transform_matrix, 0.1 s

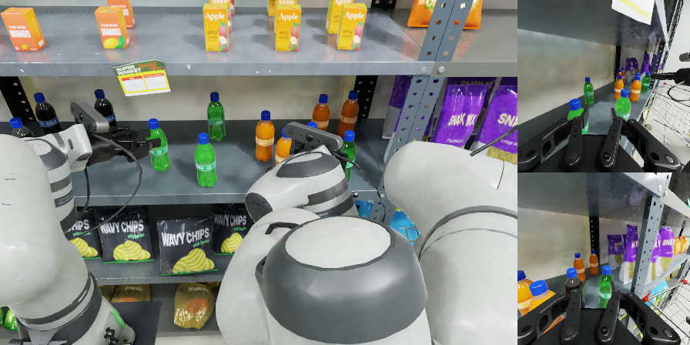R 396 -210 160, 80 -57 -19, -58 -82 0, 50. L 441 236 162, 61 -76 -23, -78 -62 0, 50. Camera -328 13 690, 76 -5 -64, -5 -100 2
right matrix: 0.155 -0.579 0.801 0.396 -0.110 -0.816 -0.568 -0.210 0.982 0.000 -0.190 0.160; gripper: 0.050
left matrix: 0.144 -0.781 0.607 0.441 -0.183 -0.624 -0.760 0.236 0.973 -0.002 -0.233 0.162; gripper: 0.050

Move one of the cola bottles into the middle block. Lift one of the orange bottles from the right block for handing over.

right matrix: 0.169 -0.586 0.793 0.394 -0.116 -0.810 -0.574 -0.188 0.979 0.005 -0.205 0.163
left matrix: 0.161 -0.742 0.651 0.458 -0.179 -0.670 -0.720 0.265 0.970 -0.001 -0.241 0.163
